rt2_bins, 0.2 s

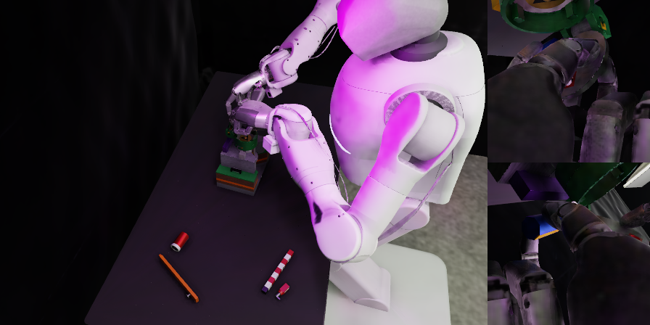R 466 -57 180, 10 61 -79, -99 13 -3, 15, tips -45 -82 197, -44 -104 196, -28 -77 98, -6 -78 91, 12 -85 82. L 446 31 220, 53 -16 -84, 85 1 53, 4, tips -41 90 190, -42 101 190, -26 79 99, -6 81 93, 13 87 83. Camera 227 890 994, 16 -67 -72, -97 -22 0

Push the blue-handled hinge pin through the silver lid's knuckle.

0 128 130 128 127 129 128 255 128 128 128 128 128 128 128 128 128 128 128 128 128 128 128 128 128 128 128 128 128 255 128 128 128 128 128 128 128 128 128 128 128 128 128 128 128
